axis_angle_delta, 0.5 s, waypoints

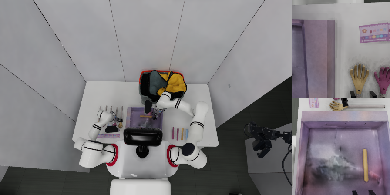R 328 -66 144, 2 18 -98, 100 0 2, 24. L 313 213 42, 21 -14 -97, -1 99 -15, 29. Camera -104 -16 1292, 46 1 -89, 2 -100 0

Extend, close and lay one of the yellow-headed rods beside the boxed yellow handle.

right position: -1.2 -1.9 1.5; rotation: 0.94 0.27 -0.21 3.8; gripper: 2.4
left rotation: 0.33 -0.58 0.74 0.1; gripper: 2.9
